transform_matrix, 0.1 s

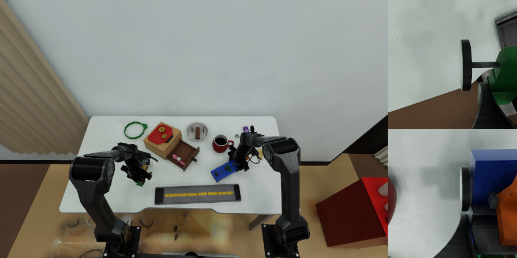R 349 -183 65, -8 15 -99, -88 -47 0, 60. L 238 276 141, -16 -4 -99, -35 -93 9, 26. Camera -110 18 1065, 57 1 -82, 0 -100 -1
right matrix: 0.460 -0.885 -0.080 0.349 -0.872 -0.466 0.147 -0.183 -0.167 0.002 -0.986 0.065; gripper: 0.060
left matrix: 0.923 -0.348 -0.165 0.238 -0.358 -0.933 -0.038 0.276 -0.140 0.094 -0.986 0.141; gripper: 0.026

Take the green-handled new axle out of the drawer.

right matrix: 0.460 -0.884 -0.081 0.348 -0.872 -0.467 0.146 -0.183 -0.167 0.003 -0.986 0.065; gripper: 0.019
left matrix: 0.979 0.111 -0.170 0.229 0.089 -0.987 -0.134 0.299 -0.183 0.116 -0.976 0.124; gripper: 0.000
